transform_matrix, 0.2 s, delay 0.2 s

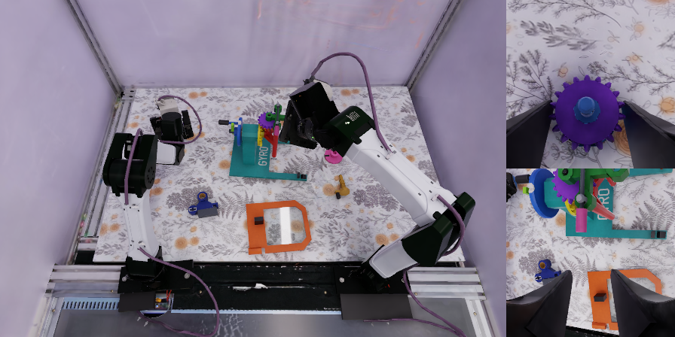R 309 -66 286, 67 23 -71, -4 -94 -35, 40. L 529 323 39, 87 29 -39, 31 -95 -1, 67. Camera -194 15 965, 51 2 -86, 1 -100 -1
right matrix: 0.744 -0.038 0.667 0.309 -0.258 -0.937 0.235 -0.066 0.616 -0.347 -0.707 0.286; gripper: 0.040
left matrix: 0.374 0.308 0.875 0.529 0.115 -0.951 0.286 0.323 0.920 -0.007 -0.391 0.039; gripper: 0.067

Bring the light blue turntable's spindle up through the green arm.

right matrix: 0.745 -0.039 0.666 0.310 -0.259 -0.937 0.235 -0.066 0.615 -0.348 -0.708 0.286; gripper: 0.041
left matrix: 0.372 0.308 0.875 0.528 0.119 -0.951 0.284 0.324 0.920 -0.002 -0.391 0.084; gripper: 0.026
